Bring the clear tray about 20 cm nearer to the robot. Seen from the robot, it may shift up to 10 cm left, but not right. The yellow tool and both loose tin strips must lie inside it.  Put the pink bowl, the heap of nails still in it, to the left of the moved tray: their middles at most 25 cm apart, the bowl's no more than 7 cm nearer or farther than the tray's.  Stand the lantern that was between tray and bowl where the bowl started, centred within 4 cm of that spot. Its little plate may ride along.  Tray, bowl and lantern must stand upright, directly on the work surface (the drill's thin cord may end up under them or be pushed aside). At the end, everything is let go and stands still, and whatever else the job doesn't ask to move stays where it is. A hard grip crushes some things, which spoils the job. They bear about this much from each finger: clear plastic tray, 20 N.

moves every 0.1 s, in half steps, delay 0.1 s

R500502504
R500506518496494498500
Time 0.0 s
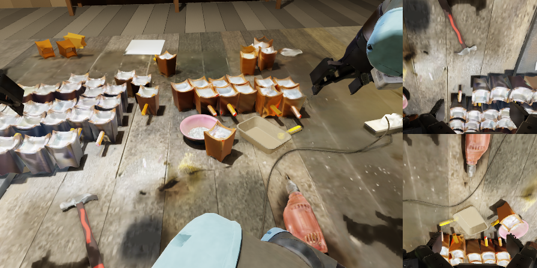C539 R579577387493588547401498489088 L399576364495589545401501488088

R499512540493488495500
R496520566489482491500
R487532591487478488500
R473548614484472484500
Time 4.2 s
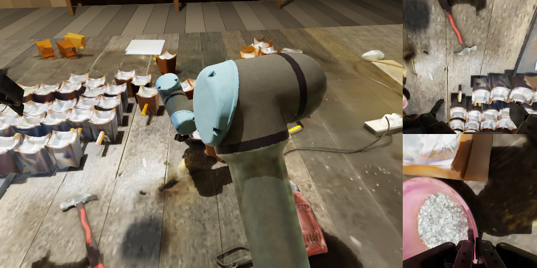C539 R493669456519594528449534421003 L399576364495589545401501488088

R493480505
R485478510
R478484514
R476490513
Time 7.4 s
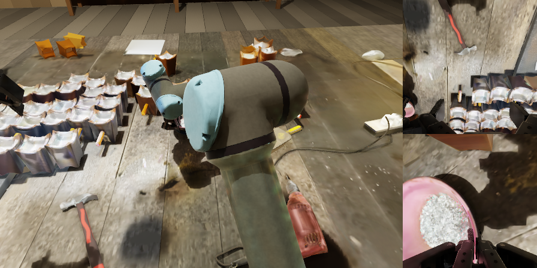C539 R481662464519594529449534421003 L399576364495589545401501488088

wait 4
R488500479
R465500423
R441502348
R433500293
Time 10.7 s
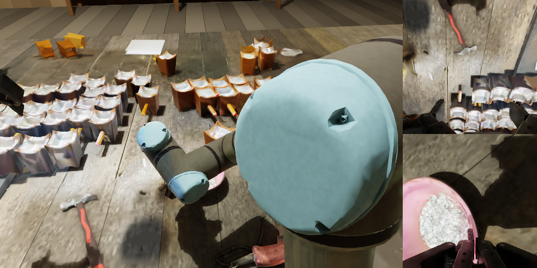C539 R491667389519594529449534421003 L399576364495589545401501488088

R500506498
R500502498500500500524
R500502498500500500524
R500500498500500500524
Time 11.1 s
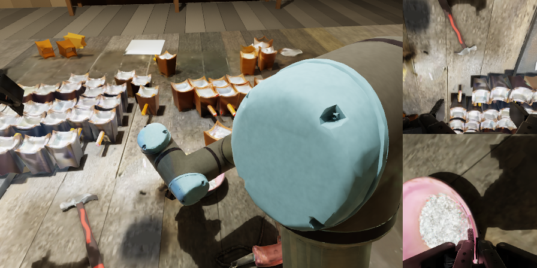C539 R491668389518594529449535421016 L399576364495589545401501488088

R502500498498500500511
R499490494
R495480493
R493472493
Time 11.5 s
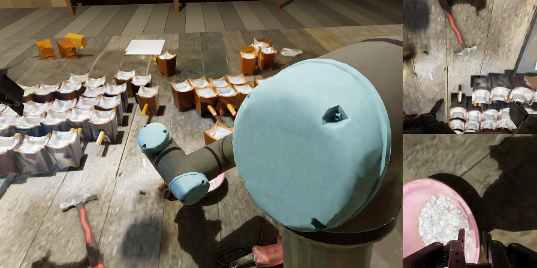C539 R491667388519594528449534421027 L399576364495589545401501488088

R493472493
R495472491
R495472493
R496472496
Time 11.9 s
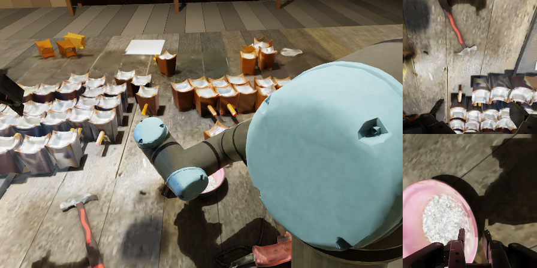C539 R490663387519594528449534421027 L399576364495589545401501488088

R496470498
R498480500
R498490500
hold
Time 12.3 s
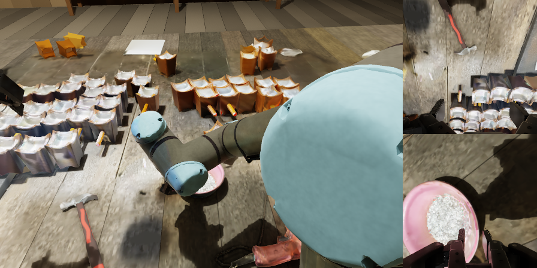C539 R490659387519594528449534421027 L399576364495589545401501488088

hold
R505494523496502502500
R523480581485504504500
R555458653472510513500
R595436704463514520500
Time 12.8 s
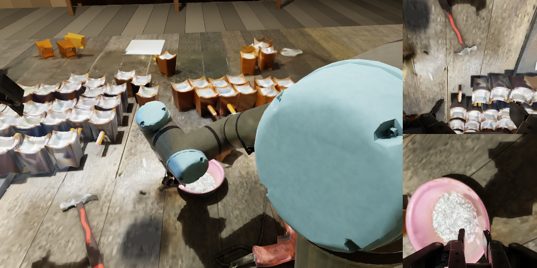C539 R493655399516597520446526420027 L399576364495589545401501488088

R629422708465516528500
R636424677471514527500
R605444617483510522500
R550474552493504509500
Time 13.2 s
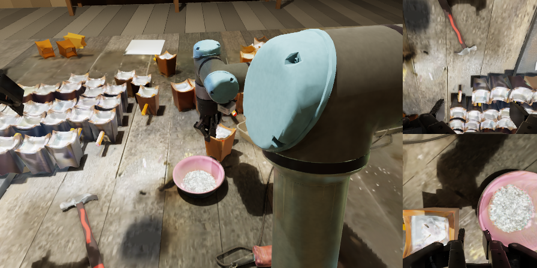C539 R513643430503600502438503422027 L399576364495589545401501488088

R513496512
hold
hold
hold
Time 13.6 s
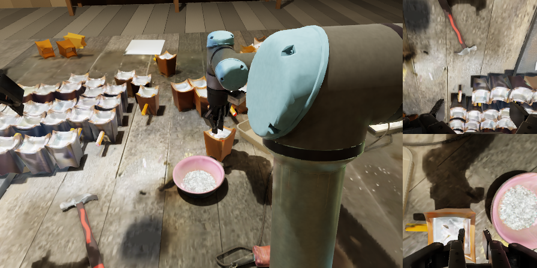C539 R517641434500600500437500423027 L399576364495589545401501488088

R500510502
R500520502500504500500
R500528502
R500530500
R500530500
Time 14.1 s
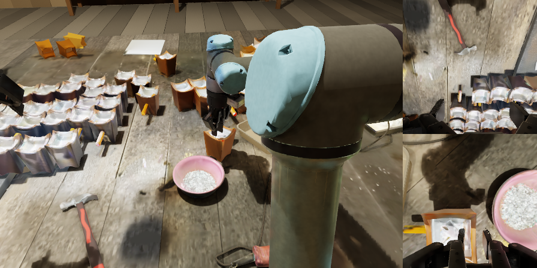C539 R517645434500600500435500424027 L399576364495589545401501488088

R500530500
R500530500
R500528500
R500520498
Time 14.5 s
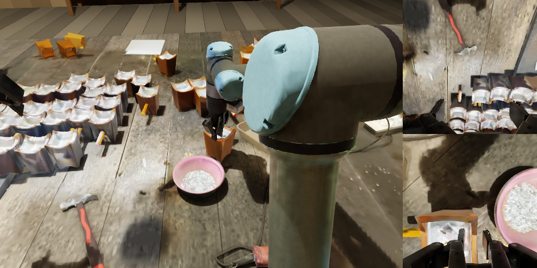C539 R517650434500600500435500424027 L399576364495589545401501488088

R500518498
R500518498
R500516500
R500508500500502500473
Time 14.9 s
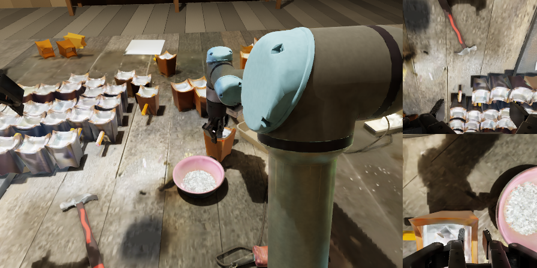C539 R517653434500600500435500424027 L399576364495589545401501488088

R500500500500502500473
R500498500500502500475
R500498498500500500490
R500498498500500500491
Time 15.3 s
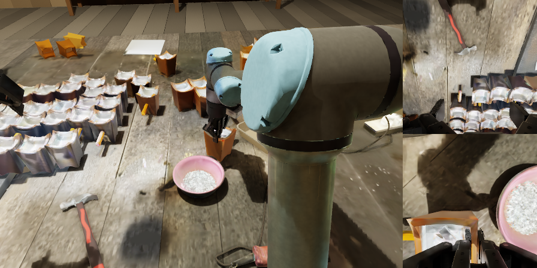C539 R517653434500600500435500424010 L399576364495589545401501488088

R500498498500500500491
R500488498
R500480498
R500472502
R500472502
R500472502
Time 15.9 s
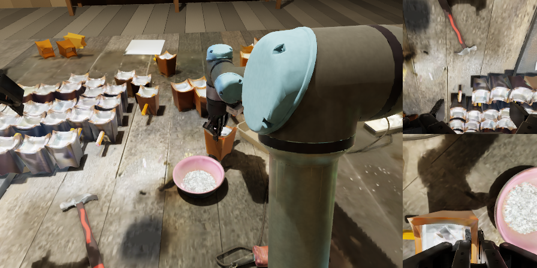C539 R517649434500600500435500424010 L399576364495589545401501488088

R500472500
R500480502
R500490500
hold
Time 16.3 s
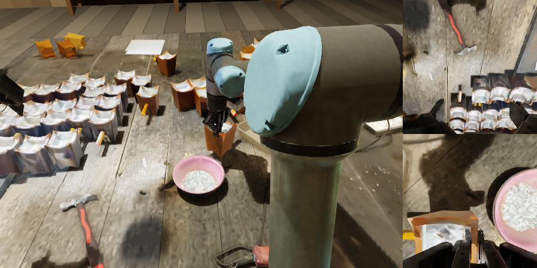C539 R517646434500600500435500424010 L399576364495589545401501488088

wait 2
R495498511500492500491
R481498540500476500491
R461500576500454500491
R444504598500440500491
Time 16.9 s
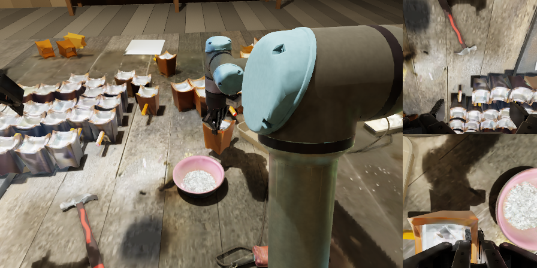C539 R514645440500600500445500416010 L399576364495589545401501488088

R438510600498434500491
R444512586498442500491
R461512556498458500491
R481506526500480500491
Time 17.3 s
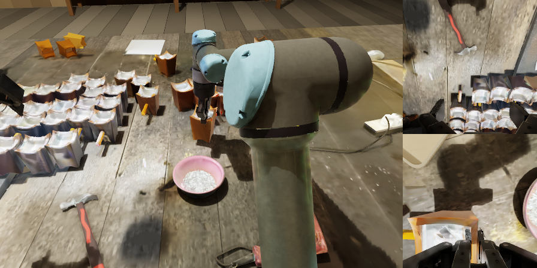C539 R505647455500600500476500403010 L399576364495589545401501488088

R495504505
hold
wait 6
R500510500
R500518500
